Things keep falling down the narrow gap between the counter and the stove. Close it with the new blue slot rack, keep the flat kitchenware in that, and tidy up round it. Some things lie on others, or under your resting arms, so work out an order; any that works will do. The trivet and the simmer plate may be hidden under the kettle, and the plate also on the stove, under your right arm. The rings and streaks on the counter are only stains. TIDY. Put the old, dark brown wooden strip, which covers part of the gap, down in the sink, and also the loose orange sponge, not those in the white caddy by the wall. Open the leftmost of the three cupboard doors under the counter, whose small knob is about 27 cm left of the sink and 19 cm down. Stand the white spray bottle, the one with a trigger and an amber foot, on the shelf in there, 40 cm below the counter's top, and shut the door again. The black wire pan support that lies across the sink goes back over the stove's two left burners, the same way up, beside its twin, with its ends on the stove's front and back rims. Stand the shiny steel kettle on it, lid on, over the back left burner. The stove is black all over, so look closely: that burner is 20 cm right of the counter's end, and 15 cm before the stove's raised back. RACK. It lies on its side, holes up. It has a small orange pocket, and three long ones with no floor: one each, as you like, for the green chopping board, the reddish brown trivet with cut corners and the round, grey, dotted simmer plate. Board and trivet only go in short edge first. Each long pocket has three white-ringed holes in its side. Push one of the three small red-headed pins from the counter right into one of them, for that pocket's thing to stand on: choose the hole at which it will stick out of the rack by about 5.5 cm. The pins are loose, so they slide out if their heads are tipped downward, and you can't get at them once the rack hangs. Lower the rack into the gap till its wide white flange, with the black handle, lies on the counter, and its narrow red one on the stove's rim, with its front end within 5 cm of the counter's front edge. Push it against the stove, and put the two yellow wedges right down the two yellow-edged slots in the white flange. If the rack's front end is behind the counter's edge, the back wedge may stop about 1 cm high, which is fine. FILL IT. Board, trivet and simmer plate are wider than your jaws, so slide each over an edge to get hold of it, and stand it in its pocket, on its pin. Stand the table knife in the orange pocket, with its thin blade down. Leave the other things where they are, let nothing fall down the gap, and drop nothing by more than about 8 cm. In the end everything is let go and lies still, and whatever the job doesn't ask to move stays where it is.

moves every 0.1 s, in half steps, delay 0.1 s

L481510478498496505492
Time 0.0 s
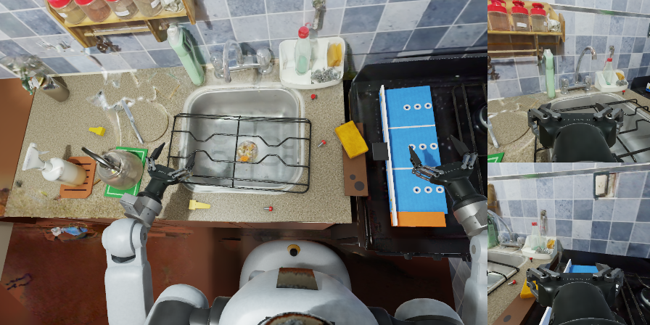C572 R582698319479525594598499522102e591707163 L415701323530528591595500469102e394703166

L465522456496492511492
L459528446495492513494e514436426
L478514466497496508500e494442450
L477516467497496508492
L467518455497494512492
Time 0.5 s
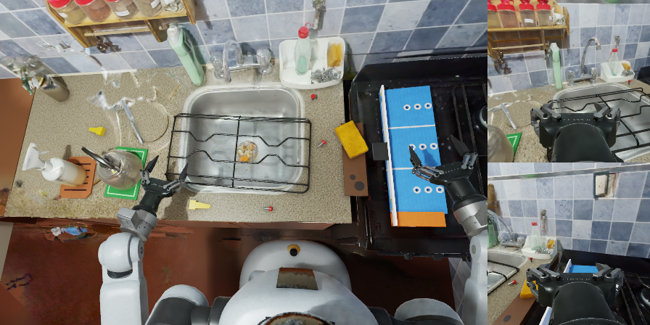C572 R582698319479525594598499522102e591707163 L407705314523533592596507473093e396693154

L456528445495490513494
L477514467497494508500e514458463
L477516467497496508491e513454466
L467520455497494512491
L456528445495490513494
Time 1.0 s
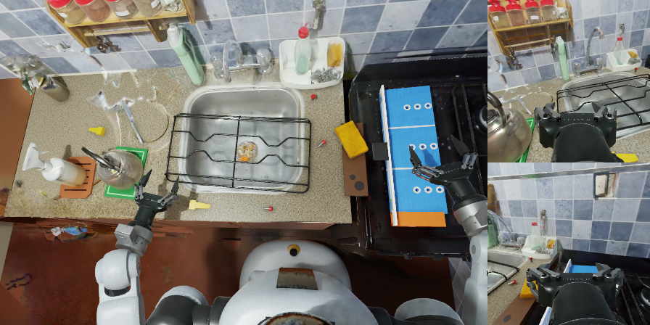C572 R582698319479525594598499522102e591707163 L398711302513538592597516480081e403684144

L477514467496496506500
L477516467496496506491
L465522454496494511491
L456530445495490513494e529438467
L473518468497494508500e505446481
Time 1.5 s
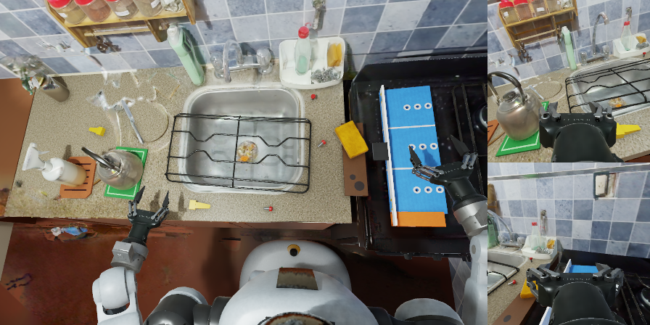C572 R582698319479525594598499522102e591707163 L389715291504541591596525485072e412675137

L474522466494496507491
L464524457494494511491
L454532446492490512494
L473520468496494506500e500448489
L473522468497496508492e490442491
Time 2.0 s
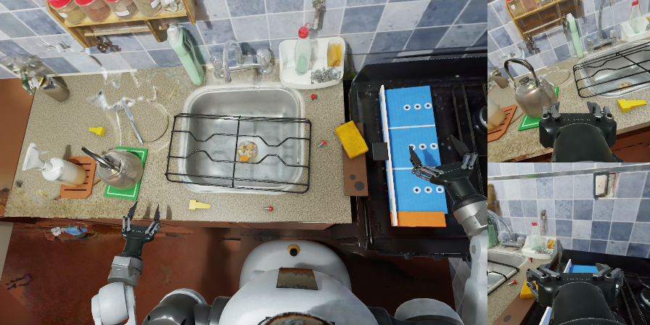C572 R582698319479525594598499522102e591707163 L381721282496545589594532489065e417665132

L466532458494496511492
L453540448494490511494
L471524469496494506500e500470496
L473530473496494506493e487468499
L466540467494494511493
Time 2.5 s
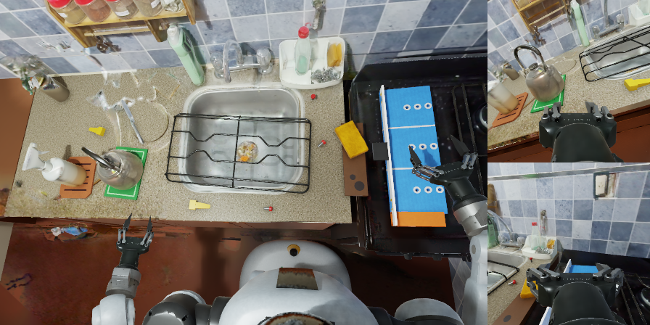C572 R582698319479525594598499522102e591707163 L373728274488547587591540492056e417657131

L457550458492492512495
L458552464494492511495
L459556472494492511500e481502506
L458558475494492511500e471500508
L461562480494494511500
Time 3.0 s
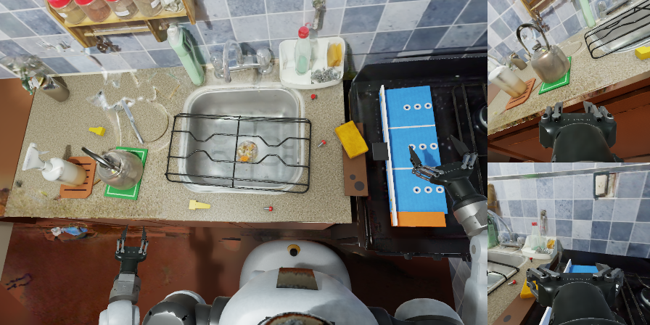C572 R582698319479525594598499522102e591707163 L362741265476550583587550495048e415657132

L461564486494494511500
L462564493494494511500e465526515
L475540493496496506500e464502513
L479542496496496506500
L469554498496494511500
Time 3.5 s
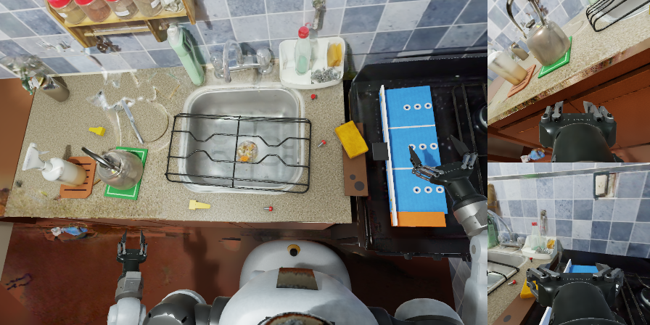C572 R582698319479525594598499522102e591707163 L354754264468550580582557496048e408662135

L465566500494494511500
L478542499496496506500e474518516
L478542501496496506500e473520518
L471556504493496510500
L467562506493494510500
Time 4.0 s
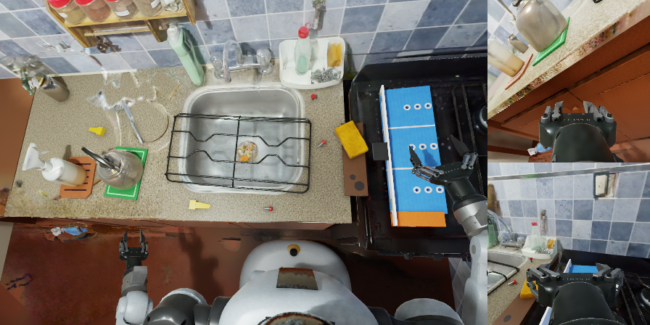C572 R582698319479525594598499522102e591707163 L347767264461551577577564497048e403670139

L477540503497496508500
L483534501498496505500
L482534504496496506500
L483530505496498506500
L486524504
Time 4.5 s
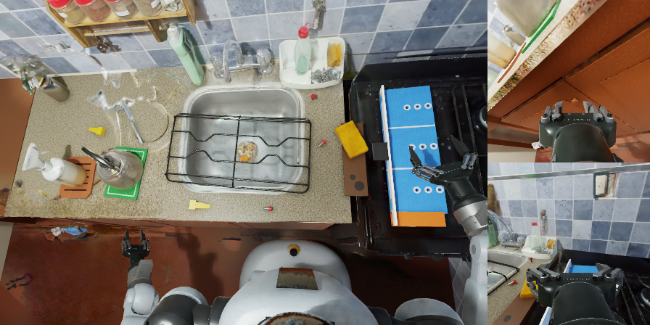C572 R582698319479525594598499522102e591707163 L342777266455550574573568498048e401680143

L489522500499498503500
L492516501500498504500
L492514501
L491516500497498503500
L493514503
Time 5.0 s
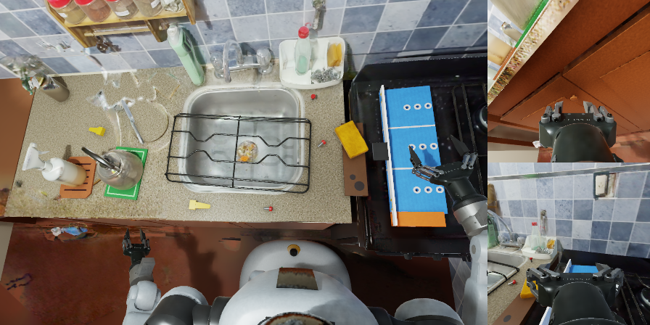C572 R582698319479525594598499522102e591707163 L339780266453550573571570498048e400683145

L495514504
L494508501
hold
hold
hold
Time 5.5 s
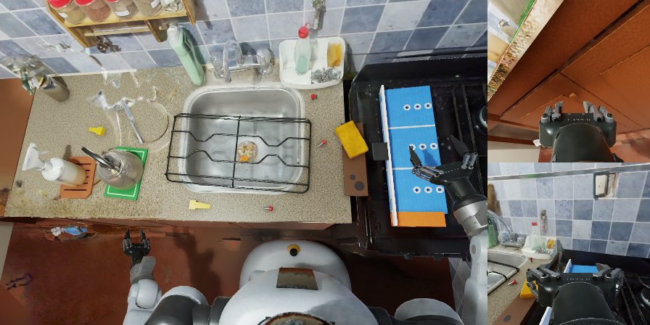C572 R582698319479525594598499522102e591707163 L339782266452550572571571498048e399685147

L492508517
L482518530
L480524535
L478528529
L478528529
L478528529498498501500
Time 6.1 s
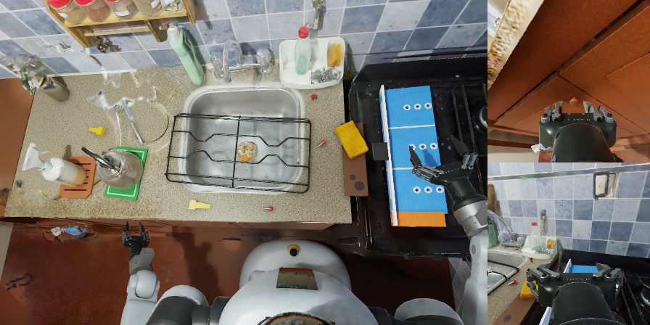C572 R582698319479525594598499522102e591707163 L334787275453549573570571498048e396691152

L488518516498498501460
L497508503500498500460
L501500502500500500464
L498496501501500502478
L498498501500500500478
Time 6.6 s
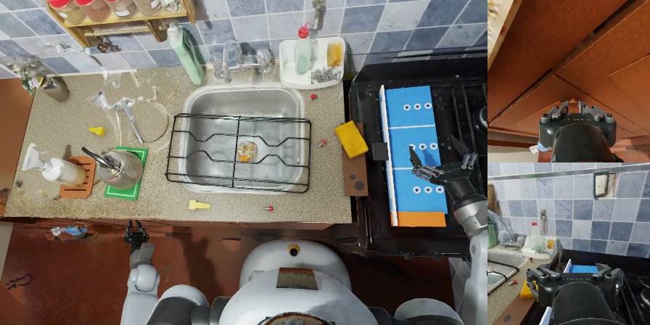C572 R582698319479525594598499522102e591707163 L332790277452550572571571498024e395694155

L498498501500500500477
L498498496
L499498492500504500490
L496498486
L496498482501504502490
L496498482
L496498482500502500490
